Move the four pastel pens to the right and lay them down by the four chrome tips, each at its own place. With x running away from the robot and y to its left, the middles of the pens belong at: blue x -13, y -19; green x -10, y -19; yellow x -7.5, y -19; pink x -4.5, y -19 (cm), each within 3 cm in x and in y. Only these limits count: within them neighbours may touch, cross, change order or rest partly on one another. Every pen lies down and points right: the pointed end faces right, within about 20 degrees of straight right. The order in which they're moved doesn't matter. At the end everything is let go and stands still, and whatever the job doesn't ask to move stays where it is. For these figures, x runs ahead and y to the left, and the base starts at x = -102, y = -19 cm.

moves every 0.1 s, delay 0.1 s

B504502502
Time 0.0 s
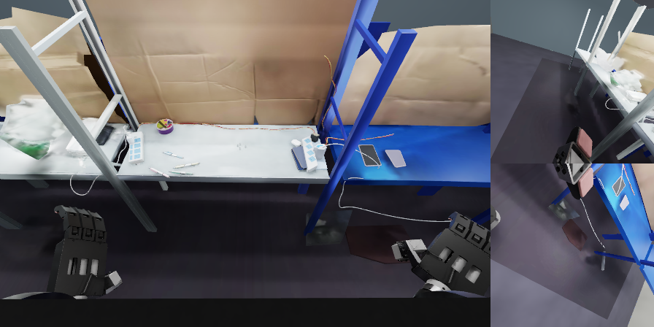C551 R621662305500539592597524490117e611646193 L379677303500583556577536447122e352642201 E500550

B509504506
B513507510
B517508511
B519510514
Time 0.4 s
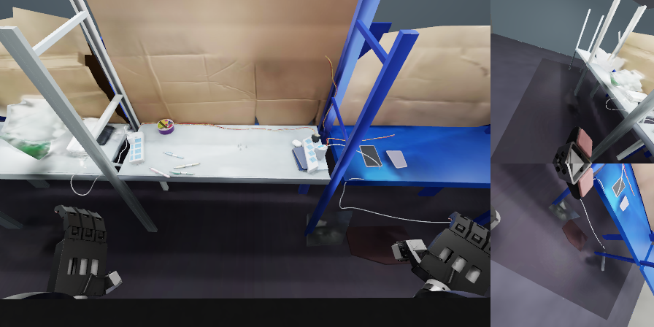C551 R621662306500539592597524490117e610646194 L379677303500583556577536447122e352642201 E500550

B520510515
B520510516
B520510516
B520510516
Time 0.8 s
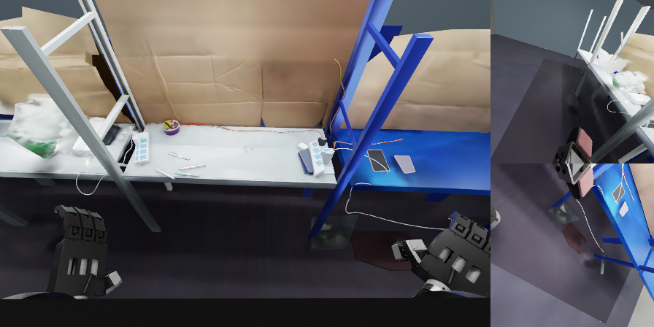C551 R620661308499539592597524491117e611646196 L378676304499583556578536448122e352642202 E500550

B520511516
B520511516
B520511516
B520510516
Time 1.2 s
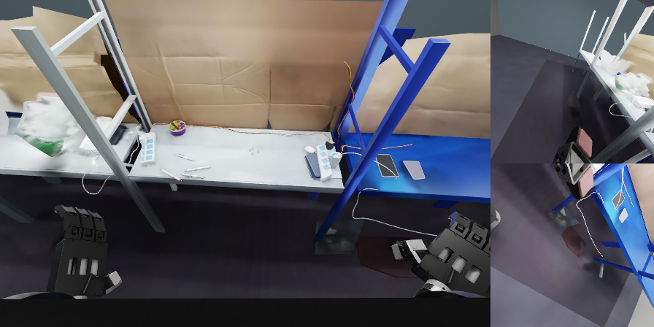C551 R622662307499539592597524492117e614646195 L380677301499583556578536449122e355643198 E500550

B520510516
B520510516
B520510516
B520510516
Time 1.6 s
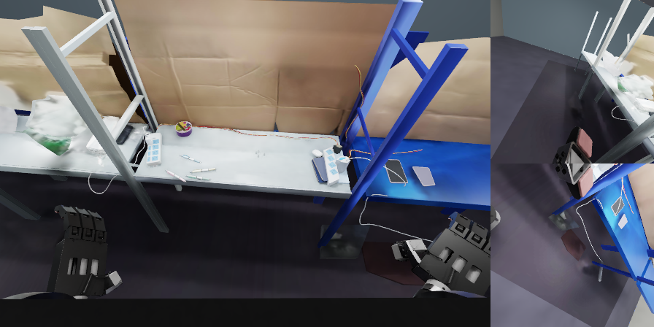C550 R621661307499539592597524491117e612645195 L379676302499583556578536448122e353641200 E500550

B520510516
B520510516
B520510516
B520510516
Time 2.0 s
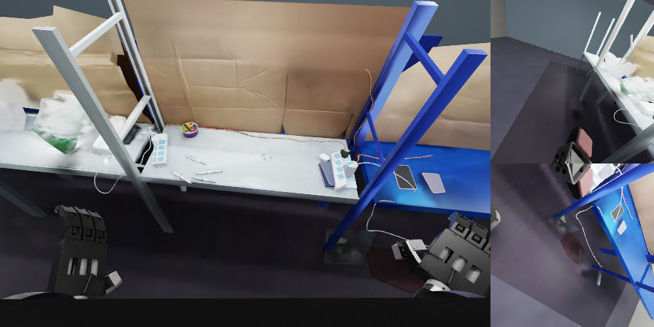C551 R617666303500539592597524490117e607650191 L375681300500583556577536448122e348647198 E500550

B520510516
B520511516
B520511516
B520511516
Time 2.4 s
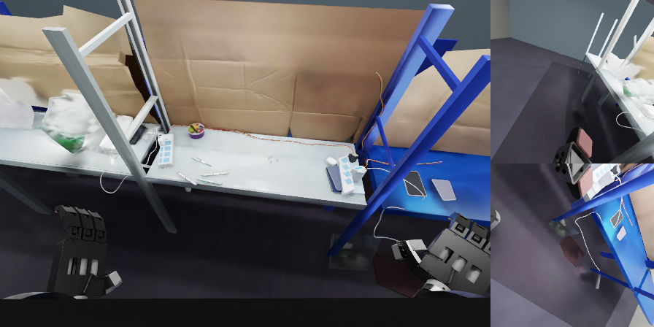C551 R617661300499539592597524491117e608645188 L375676296499583556578536448122e349642193 E500550

B520510516
B520510516
B520510516
B520510516
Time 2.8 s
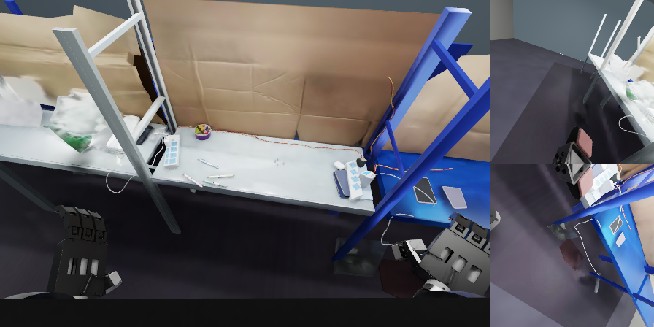C550 R618661305499539592597524491117e609645193 L376676301499583556578536448122e350642198 E500550

B520510516
B520510516
B520510516
B520510516
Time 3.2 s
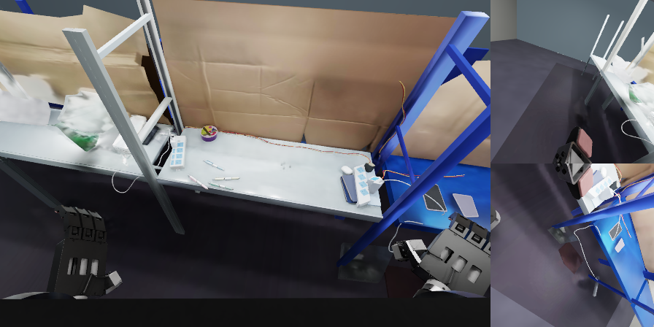C551 R616663307498539592597524492117e608647194 L374678300499583556578536449122e349643197 E500550

B521510516
B521510516
B521510516
B520510516
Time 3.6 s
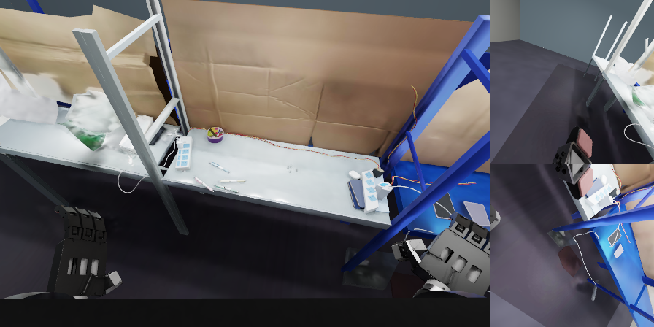C551 R617667302499539592597524491117e608651190 L376682298499583556578536448122e349648195 E500550

B520510516
B520510516
B520510516
B520510516
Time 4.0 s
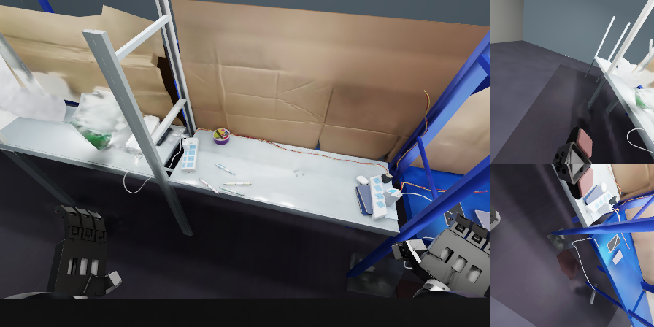C551 R620663304501539592597524490117e610647192 L379678303500583556577536447122e351644201 E500550

B520510516
B520510516
B520510516
B521510516
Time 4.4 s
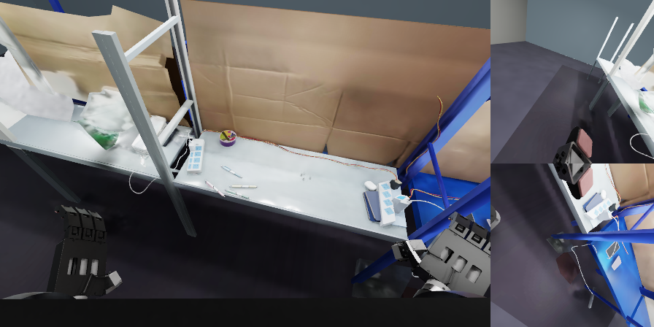C550 R619661304500539592597524490117e608646192 L377676302500583556577536447122e350642200 E500550

B521510516
B521510517
B521510516
B520510516
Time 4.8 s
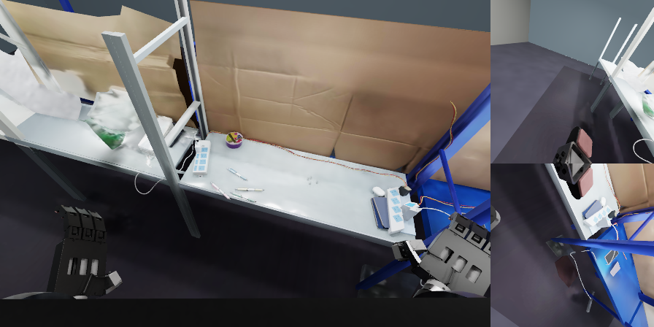C550 R622663308500539592597524491117e612647196 L380678304499583556577536448122e354643202 E500550

B520509516
B520509516
B520509516
B520510516
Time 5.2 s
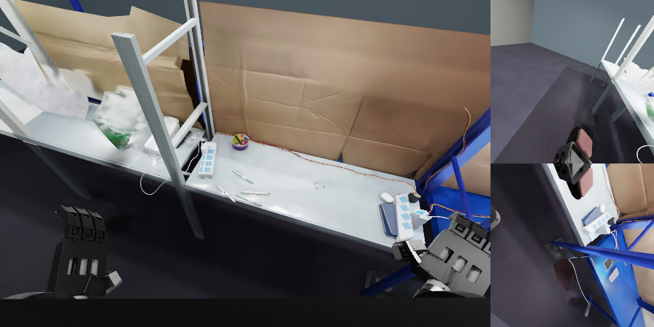C550 R617663310499539592597524491117e608647198 L376678306499583556578536448122e349643204 E500550

B520510516
B520510517
B521510516
B521510516
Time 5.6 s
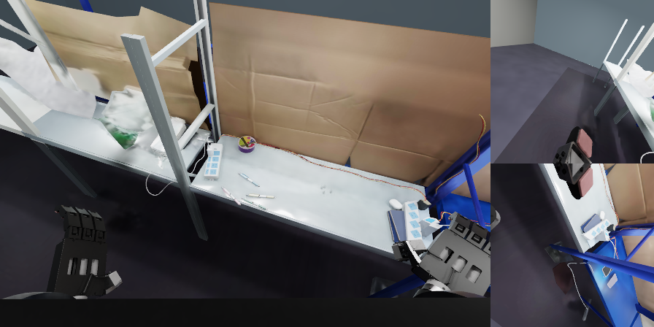C550 R618660307499539592597524491117e609644195 L377675302499583556578536448122e351641200 E500550

B521510516
B521510516
B520509516
B520509516
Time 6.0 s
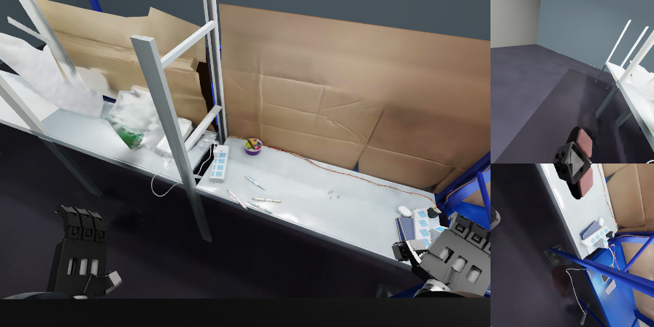C550 R619663305500539592597524490117e609647193 L378678303500583556577536447122e351643201 E500550

B520509516
B520510517
B521510516
B521510516
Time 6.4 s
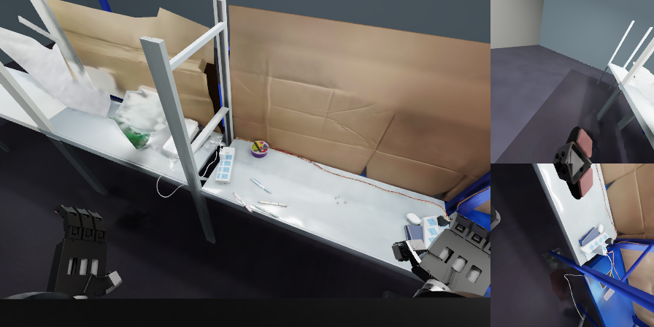C550 R622662307499539592597524491117e613646195 L380677302499583556578536448122e354642200 E500550

B521510516
B521509516
B520509516
B520509517
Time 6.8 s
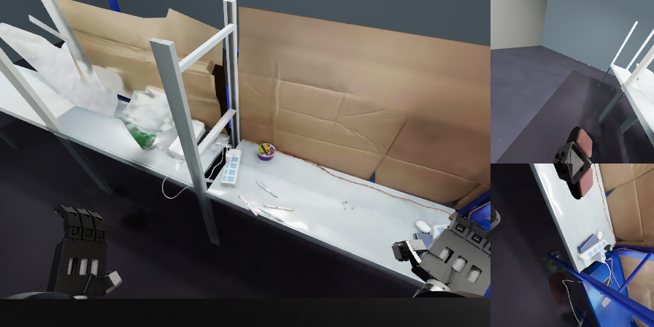C550 R623656305500539592597524490117e613641193 L381671303500583556577536448122e355637201 E500550

B520509516
B520510516
B521510516
B521510516
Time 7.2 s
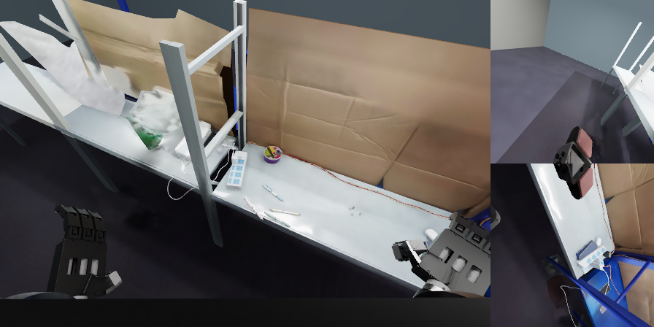C551 R620658308499539592597524491117e612642196 L379673302499583556578536449122e353639199 E500550

B521510516
B521509517
B521509516
B520509516
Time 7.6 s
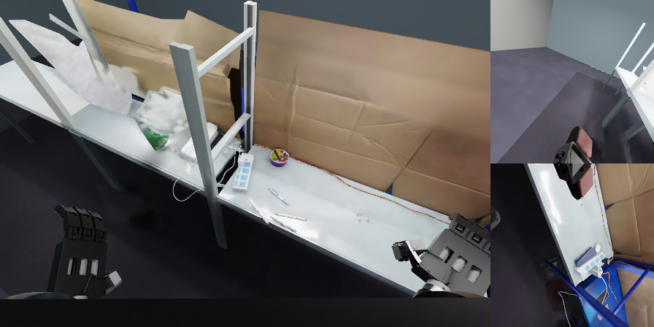C550 R617660303500539592597524490117e606645191 L375675301500583556577536447122e348641198 E500550

B520509516
B520509516
B520509516
B521510517
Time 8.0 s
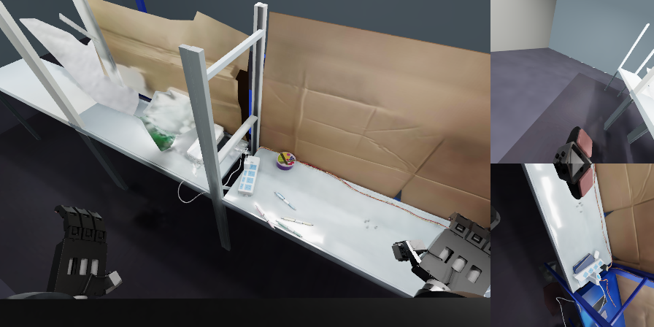C550 R621664302501539592597524489117e610649191 L380679303500583556576536446122e351645201 E500550

B521510517
B521510516
B521509516
B521509516
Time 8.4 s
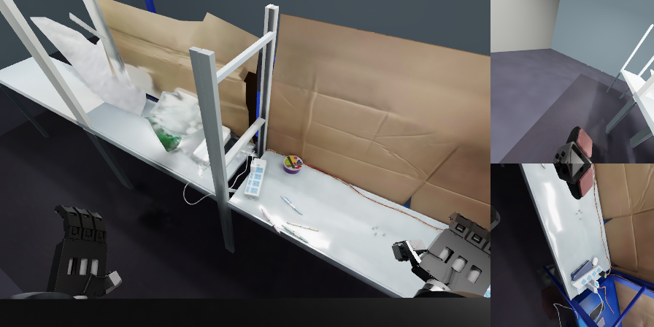C550 R624660306500539592597524490117e614645194 L382675302499583556577536448122e355641200 E500550

B520509516
B520509516
B520509516
B521509516
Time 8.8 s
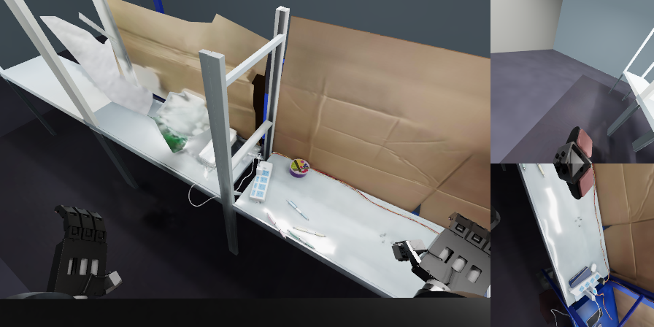C550 R627659306499539592597524491117e618643194 L386674302499583556578536448122e360639199 E500550

B521509516
B521509517
B521509516
B521509516
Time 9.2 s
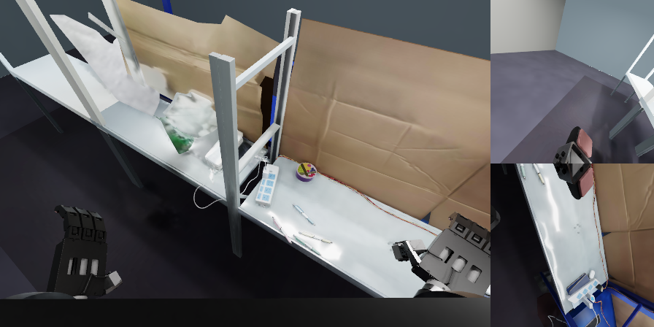C550 R622662301500539592597524490117e612646189 L380677298499583556577536448122e353642196 E500550

B520509516
B520509516
B520509517
B521509516
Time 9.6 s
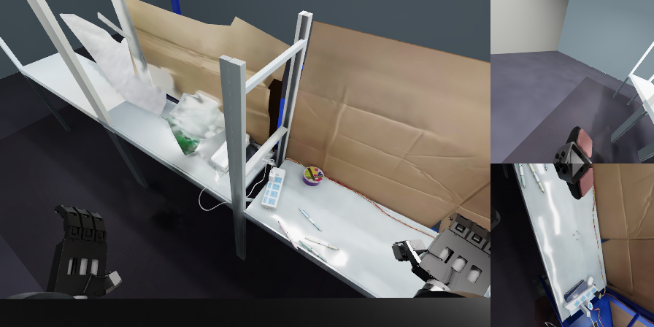C550 R619661304500539592597524491117e610645192 L377676300499583556577536448122e351641198 E500550

B521509516
B521509516
B521509516
B521509517
